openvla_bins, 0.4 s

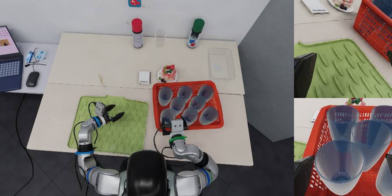R 121 97 887, -10 -70 71, 99 -10 4, 82. L -150 60 961, 74 -45 50, 67 40 -62, 82. Camera 1015, 0 -39 -92

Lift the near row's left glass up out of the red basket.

128 128 128 128 128 128 255 128 128 128 128 128 128 255
